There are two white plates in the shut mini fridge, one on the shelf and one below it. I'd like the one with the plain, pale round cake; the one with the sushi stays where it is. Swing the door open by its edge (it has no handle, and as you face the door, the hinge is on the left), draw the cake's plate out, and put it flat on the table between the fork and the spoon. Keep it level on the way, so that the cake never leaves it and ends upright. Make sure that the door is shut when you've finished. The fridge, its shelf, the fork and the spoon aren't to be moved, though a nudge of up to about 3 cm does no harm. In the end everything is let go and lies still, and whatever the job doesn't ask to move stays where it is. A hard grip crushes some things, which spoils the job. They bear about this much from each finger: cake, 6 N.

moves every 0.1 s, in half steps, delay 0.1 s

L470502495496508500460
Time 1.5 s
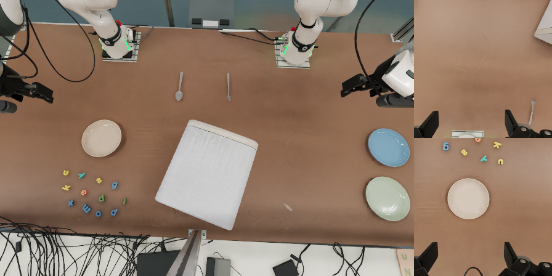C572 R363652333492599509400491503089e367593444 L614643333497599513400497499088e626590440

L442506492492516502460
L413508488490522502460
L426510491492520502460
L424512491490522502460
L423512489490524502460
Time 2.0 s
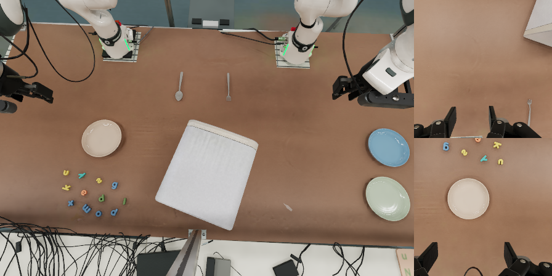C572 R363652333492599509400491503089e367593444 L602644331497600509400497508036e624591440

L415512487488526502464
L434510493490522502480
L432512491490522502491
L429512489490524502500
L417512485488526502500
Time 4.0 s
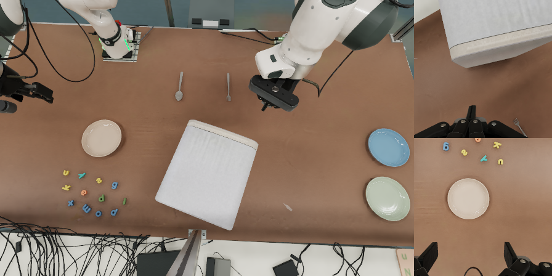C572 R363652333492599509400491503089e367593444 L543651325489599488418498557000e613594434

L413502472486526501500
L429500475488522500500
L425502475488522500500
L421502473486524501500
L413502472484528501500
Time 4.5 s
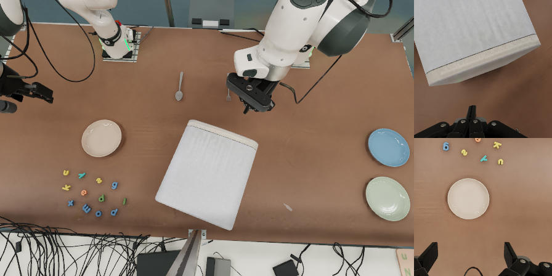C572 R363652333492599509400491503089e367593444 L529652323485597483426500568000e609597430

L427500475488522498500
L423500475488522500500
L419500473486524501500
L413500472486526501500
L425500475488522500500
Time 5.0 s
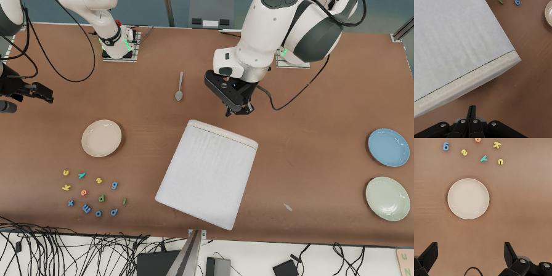C572 R363652333492599509400491503089e367593444 L514653321482596479436504577000e604601425

L431500477488520500500
L439498476488518500500
L447496476490516500500
L453496480490514500500
L461494480492512500500
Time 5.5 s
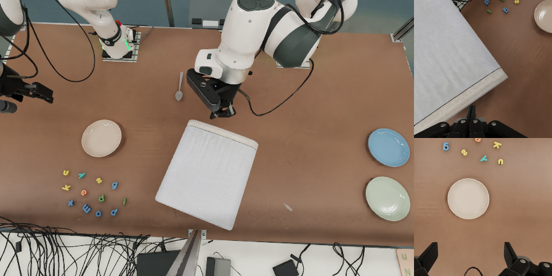C572 R363652333492599509400491503089e367593444 L503655319479595477444507582000e599606421

L467494481492512500500
L471494483494510500500
L473494485494510500500
L475494487494510500500
L475496487494510500500
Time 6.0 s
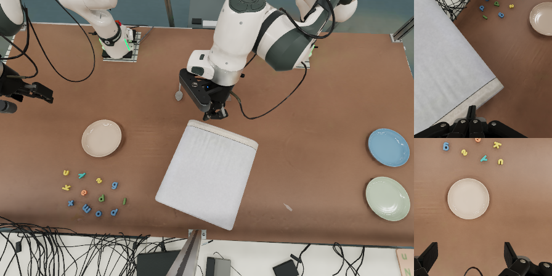C572 R363652333492599509400491503089e367593444 L498655318477594476447508585000e596609419

L480496489494508498500
L486494489494506498500
L490494488494504498500
L494494490496504498500
L496494490
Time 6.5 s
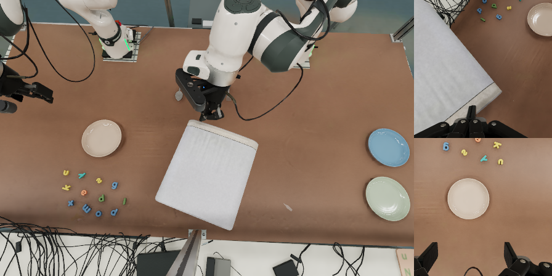C572 R363652333492599509400491503089e367593444 L496655317476594476449509585000e595610418

L498494490
L498496494
hold
hold
hold
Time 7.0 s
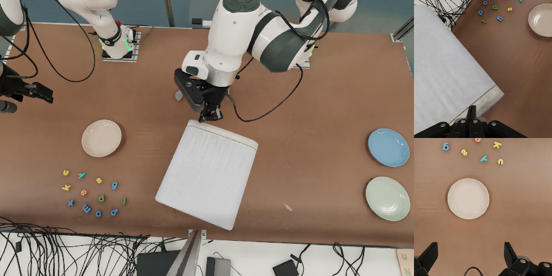C572 R363652333492599509400491503089e367593444 L495654316476594474450511586000e594611418

L502500502
L504500502
hold
hold
hold
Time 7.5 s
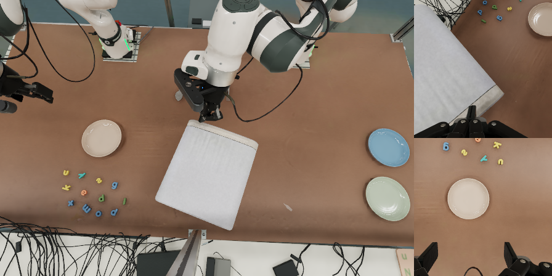C572 R363652333492599509400491503089e367593444 L496655316477594474450511586000e594611418

L490528498496500504500
L480556497494500506500
L482556497494500506500
L490550500
L500532502
L504518500
L506514500
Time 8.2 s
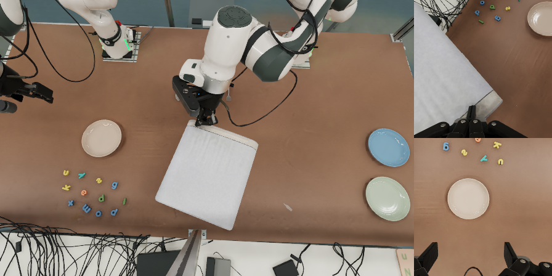C572 R363652333492599509400491503089e367593444 L492663316475593474452511587000e594611417

L508514500
L508518502
L508518504
L510524508500496500500
L515524513502500498500
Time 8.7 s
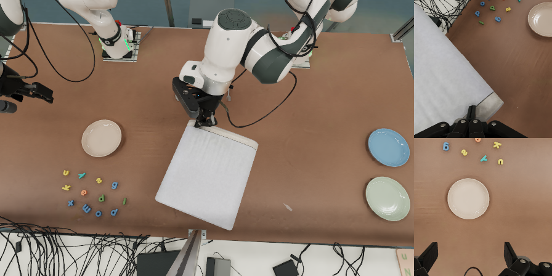C572 R363652333492599509400491503089e367593444 L492664315474593473452512587000e594611417

L519526519502502494500
L523526525504506492500
L525526531506508490500
L532526539509510486500
L536526545511512484500
L540528550513514481500
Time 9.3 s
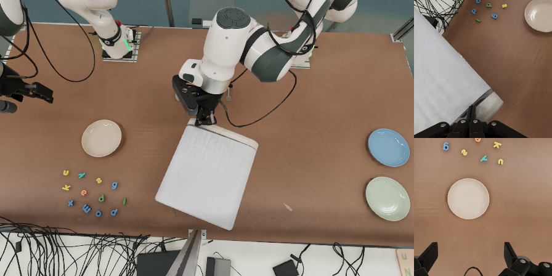C572 R363652333492599509400491503089e367593444 L493664318476594475457513589000e594611418

L542530550513516479500
L548532554515520477500
L552534556517522475500
L556532556519524475500
L560532554521524475500
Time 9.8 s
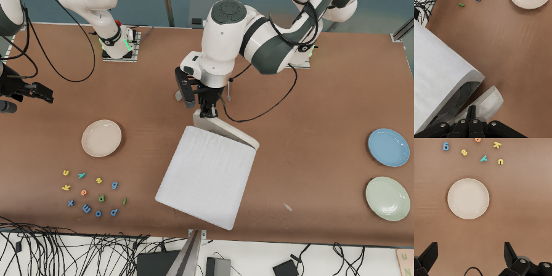C572 R363652333492599509400491503089e367593444 L498664326485598484471511595000e595610419

L562532550521524475500
L560532546519524477500
L553514534517518481500
L545496524513514485500
L530492511508510492500
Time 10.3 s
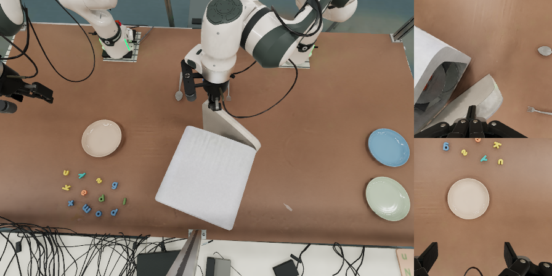C572 R363652333492599509400491503089e367593444 L506664335496600496486504599000e595610419

L508490496502510498500
L494492490498510502500
L488494488496512504500
L486496489496510504500
L488496490496508504500
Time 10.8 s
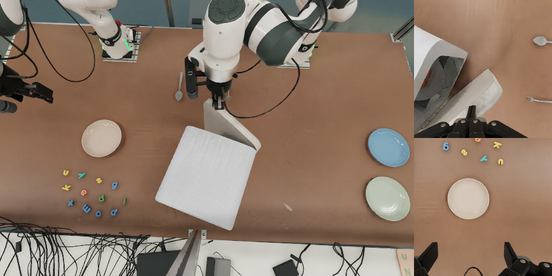C572 R363652333492599509400491503089e367593444 L507662334496600496493504600000e595610419

L490498490496504504500
L492500490
L492502492
L492502492
L492502492
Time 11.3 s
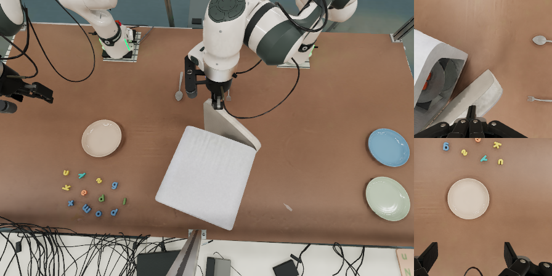C572 R363652333492599509400491503089e367593444 L506661334496600495494504600000e595610419

L494502494
L498504496
hold
hold
hold
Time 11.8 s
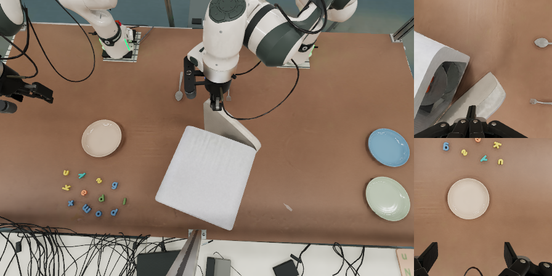C572 R363652333492599509400491503089e367593444 L505662332494600495494505600000e594610418

hold
L502500504
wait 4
L494490492494508502500
L483484483490516506500
L471486469484522511500
L462492460479524513500
L456498454477524515500
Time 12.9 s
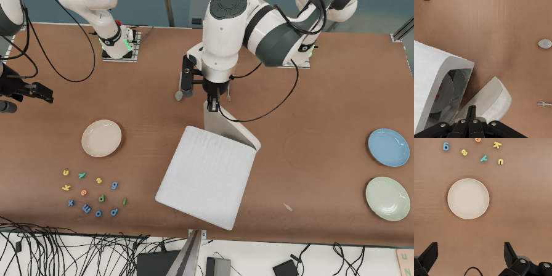C572 R363652333492599509400491503089e367593444 L501660328488599488504512599000e595610418

L454502454475524515500
L465524465476532509500
L475544475478538503500
L494560490482542491500
L508566502481542481500
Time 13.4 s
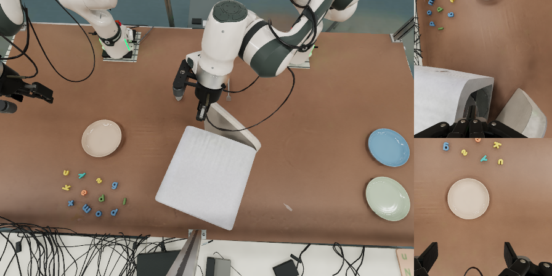C572 R363652333492599509400491503089e367593444 L493666320478595476524529593000e596610418

L525546519491536474500
L535522535499530472500
L544502542505524472500
L552492546507522470500
L558490550511522468500
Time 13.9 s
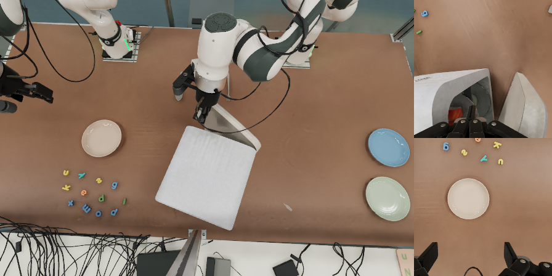C572 R363652333492599509400491503089e367593444 L497673325488597478547525584000e596609419

L558492552515522465500
L558492554517522465500
L554492550517522465500
L556492548511522472500
L560492546507524478500
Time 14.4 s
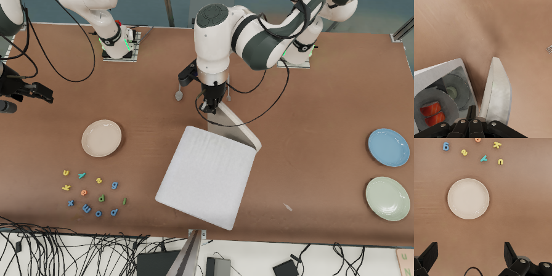C572 R363652333492599509400491503089e367593444 L507673334506599486564507577000e597607421

L566492545503524482500
L578492551503524482500
L594490552499526482500
L604490550497528482500
L610492548497528484500
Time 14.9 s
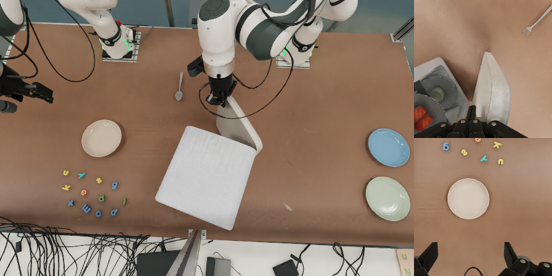C572 R363652333492599509400491503089e367593444 L518673341513598486577499564000e601601428

L590494538498520488500
L591494532498520490500
L593494526498524490500
L601494524500528488500
L581494521500520492500
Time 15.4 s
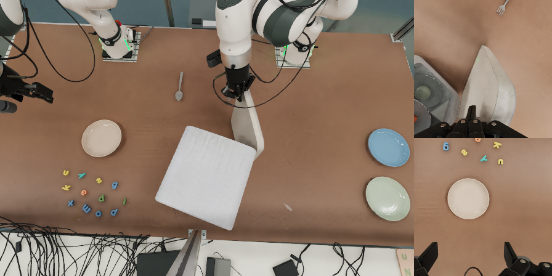C572 R363652333492599509400491503089e367593444 L534673345520596480587493549000e609593439

L583492515500518492500
L576490509500518494500
L574490503502518494500
L568490501502516496500
L558488502502514496500
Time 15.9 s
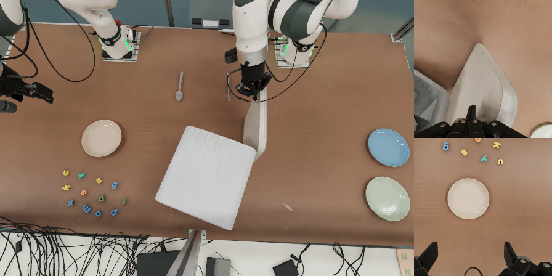C572 R363652333492599509400491503089e367593444 L547673346524594477592486537000e614590448

L538488502500508500500
L530486501500508500500
L524484499500510498500
L526484497500512498500
L526482493500512496500
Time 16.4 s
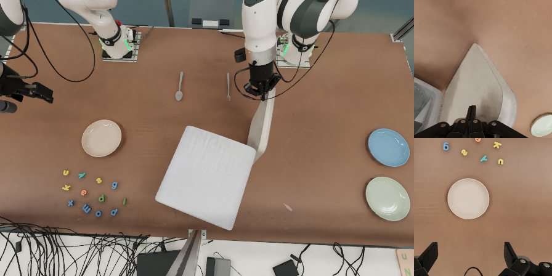C572 R363652333492599509400491503089e367593444 L553673346525594475594482530000e616589452

L528480491500512496500
L528480491500512496500
L526480489498510496500
L520480491498506498500
L514480491
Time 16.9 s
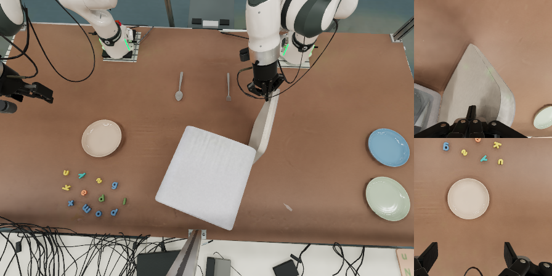C572 R363652333492599509400491503089e367593444 L556673346527593474595479522000e617588453

L510482494
L508482492
L508482492
L508482492
L506484494
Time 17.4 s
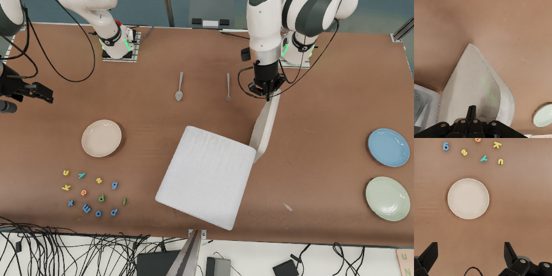C572 R363652333492599509400491503089e367593444 L557672346527593474595479522000e617588454

L504488498
L498492500
L494498502
L494502504
L494504504
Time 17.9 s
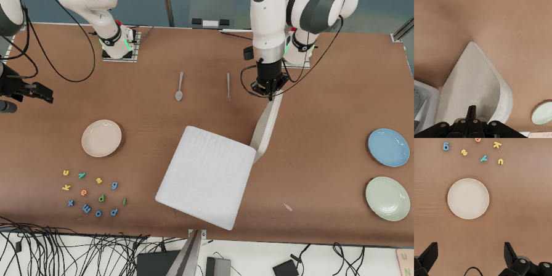C572 R363652333492599509400491503089e367593444 L558670345526592473595479522000e618588455

L496504502
L496504502
L498504502
L498504502
L498504500
L498504500
L498504500
L480510501500512492520
L464514499497526482520
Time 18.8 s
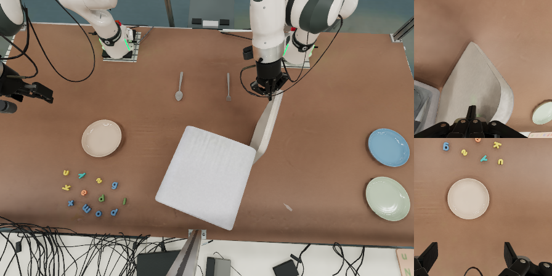C572 R363652333492599509400491503089e367593444 L558670345526593473595479521000e617588454

L448518496497538474520
L442518492495544470507
L437516487495546468500
L437510481493546468500
L437508479493546468500
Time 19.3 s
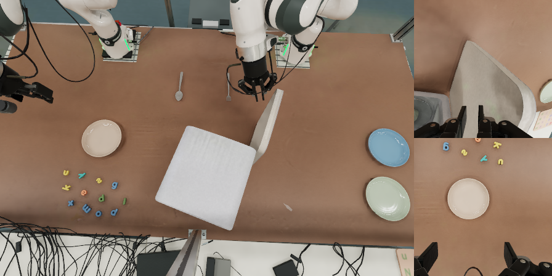C572 R363652333492599509400491503089e367593444 L548675347533587463593464497020e614589451

L437508479493546468500
L437510479495546466500
L437510479495546466500
L435514477493546466500
L435518475493546468500
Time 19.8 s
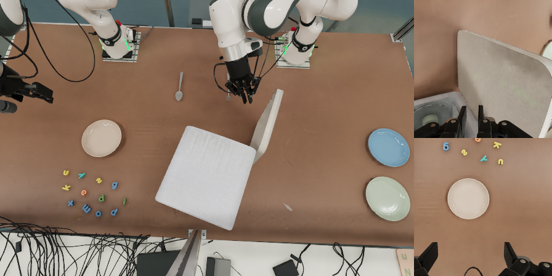C572 R363652333492599509400491503089e367593444 L537679345536579450580446472020e609592445

L435524473493546468500
L433528471493548470500
L431536467491548472500
L426544463491550474500
L426554459491548476500
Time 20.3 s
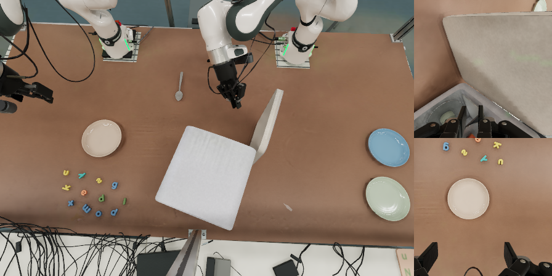C572 R363652333492599509400491503089e367593444 L527686342533569436557431455020e604595439

L428564455491546476500
L442552462491536482500
L442554460491536484500
L440554456491538484500
L444546458491534486500
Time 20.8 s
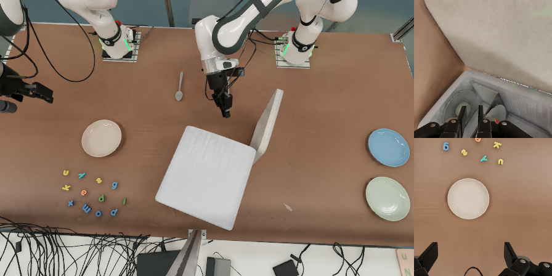C572 R363652333492599509400491503089e367593444 L519698337525562426535423447020e599600431

L444554456491534486500
L440560454491536486500
L442556456491534486500
L446562454492532488500
L448566450490530488500
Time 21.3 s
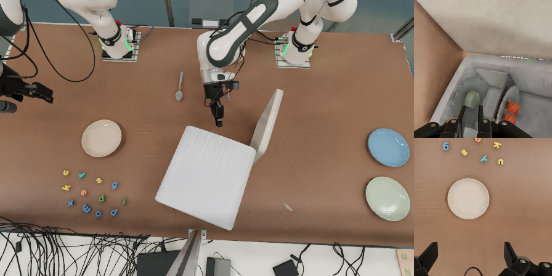C572 R363652333492599509400491503089e367593444 L512710332515557419517418445020e595606425

L448572446490530488500
L456554456492522492500
L462558456490518496500
L464560449488516498500
L468564447486516501500
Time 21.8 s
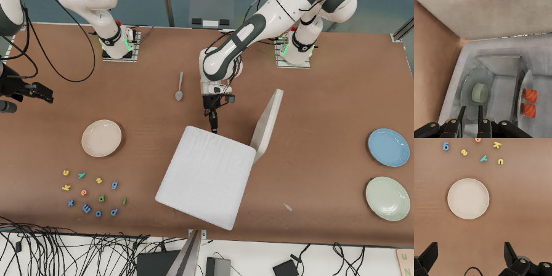C572 R363652333492599509400491503089e367593444 L508722325508552415502415448020e590614418

L470558455488512504500
L472554459488508506500
L474544463490506506500
L475536465490506506500
L477528469490506506500
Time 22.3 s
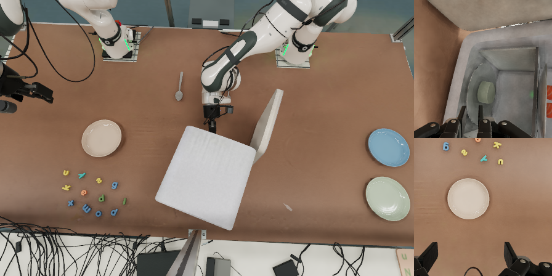C572 R363652333492599509400491503089e367593444 L507733319504547412498412453020e586622413

L479524473490504508500
L481518477492504508500
L481514479492504508500
L481512479492504506500
L481512479492504506500
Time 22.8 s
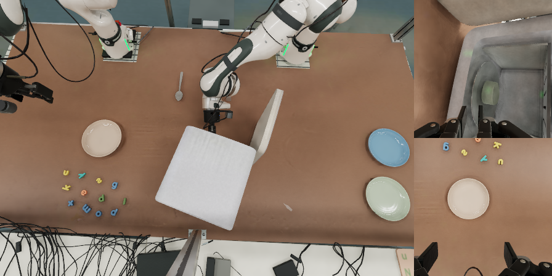C572 R363652333492599509400491503089e367593444 L507738316503545411498411455020e584626411

L481512481492502506500
L481510483494502508500
L483504487494502508500
L484500489494502508500
L486496491494502506500
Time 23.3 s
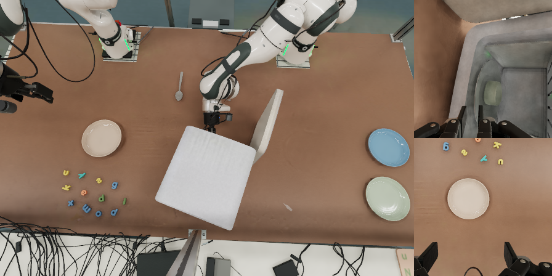C572 R363652333492599509400491503089e367593444 L506740314502544410498410456020e583628410

L486494491494502506500
L486494491496502506500
L488496492496500506500
L492500494
L494502498
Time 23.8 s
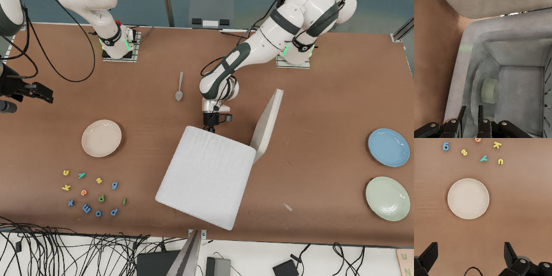C572 R363652333492599509400491503089e367593444 L505739313500542409500409458020e583629410

hold
hold
hold
L502496502
hold
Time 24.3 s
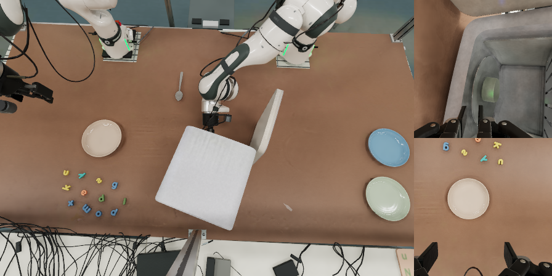C572 R363652333492599509400491503089e367593444 L504740313500542409500409458020e583630409

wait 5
L501504486
L501508470
L500512458
L498518448
L496524450
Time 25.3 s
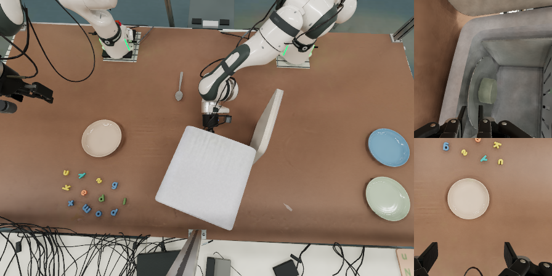C572 R363652333492599509400491503089e367593444 L505739310501541409502409459020e583631408

L494530456
L492532460504506496500
L490530462504506496500
L490524458504506496500
L490518454504506496500
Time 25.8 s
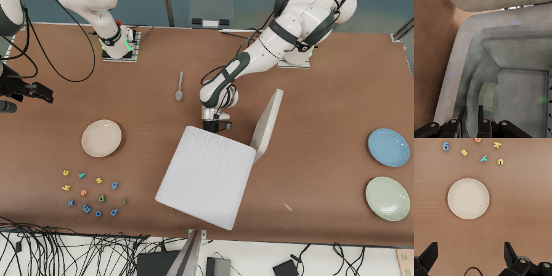C572 R363652333492599509400491503089e367593444 L505743304502540409503409460020e582636406

L492514452504506496500
L492510454504506496500
L492508458504506496500
L493508468504506496500
L493508472504504496500
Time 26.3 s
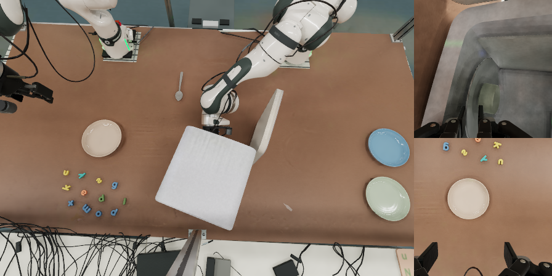C572 R363652333492599509400491503089e367593444 L505743297501541409503409459020e582640404

L493508474504504494500
L493508474504504494500
L493508472504504496500
L495508472504504496500
L497508474504504496500
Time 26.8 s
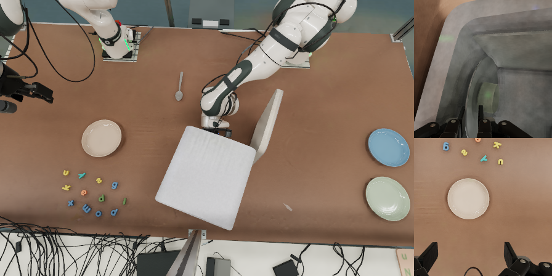C572 R363652333492599509400491503089e367593444 L504743295501540409502409460020e582641403

L497510478504504496500
L497510484504504496500
L498510488506504496500
L498510490506504496500
L498510490506504496500
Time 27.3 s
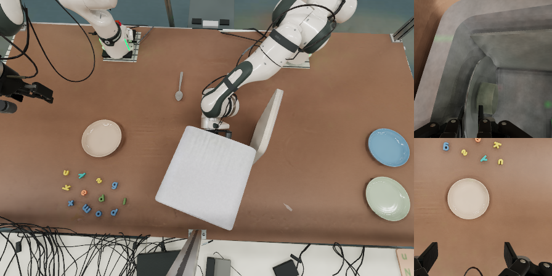C572 R363652333492599509400491503089e367593444 L504743294501540409502409460020e583642403

L500510490504502496500
L500510494
L502510498
L502510502
L502510504
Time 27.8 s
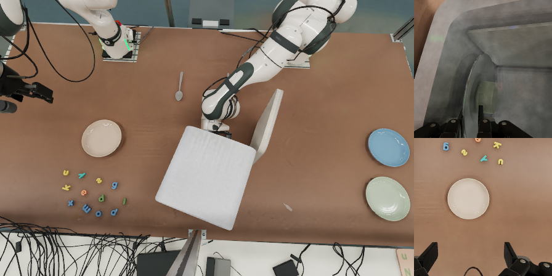C572 R363652333492599509400491503089e367593444 L504743292500541409500409459020e583643402

L502510504
L502510504
L502510504
L502510504
L502510504
L502510504
L502510504502500500480
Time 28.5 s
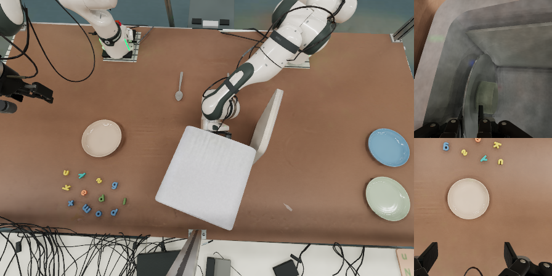C572 R363652333492599509400491503089e367593444 L504743292500542409500409458020e583643402

L502510504502500500480
L502510504502500500480
L500500502500500500494
L500500502500500500494
L500500502500500500494
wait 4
L500498502496500500494
L500494502494500500494
L500492504490500500494
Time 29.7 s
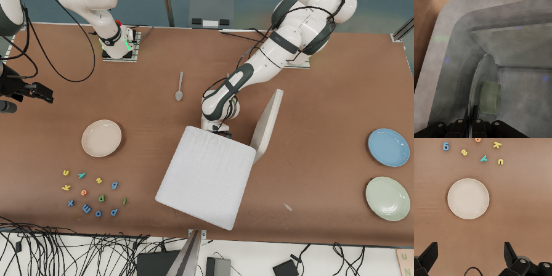C572 R363652333492599509400491503089e367593444 L504744292500542409499409458006e582643402

L498490504488500500494
L498486508486500503495
L498482512484500505495
L499472522482500505495
L499462532478502505495
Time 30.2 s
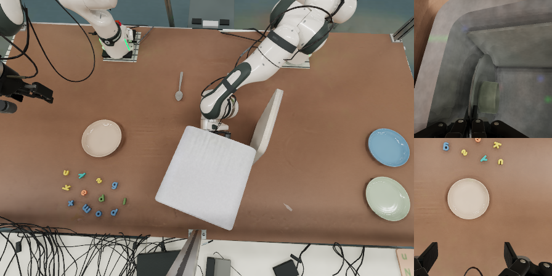C572 R363652333492599509400491503089e367593444 L504743292502538408498408462005e581643404

L506460560480502505495
L511458586484502505495
L522456605488504504495
L533450613488504504495
L536440603488504504495
